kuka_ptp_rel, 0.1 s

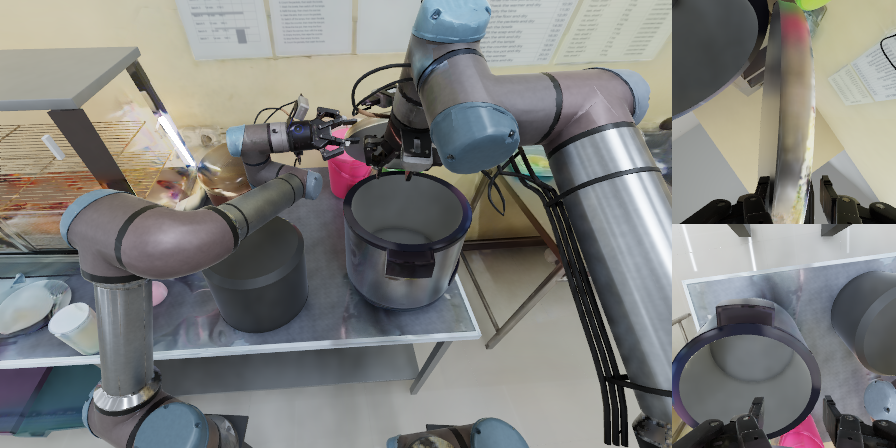R joints 100 -104 77 -84 -90 12, 410 -104 552, 35 5 -93, 2 100 6, 54. L joints 69 -61 80 -202 -149 35, 631 -27 522, 17 -99 2, 80 15 58, 46. Camera -85 -9 916, 69 3 -72, 4 -100 0

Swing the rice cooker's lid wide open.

R: PTP_REL {A1 0.44, A2 -0.35, A3 0.86, A4 -0.54, A5 0.19, A6 0.47}
R: GRIP(54.6)
L: PTP_REL {A1 0.01, A2 0.25, A3 -0.58, A4 -0.05, A5 0.34, A6 -1.22}
L: GRIP(46.2)
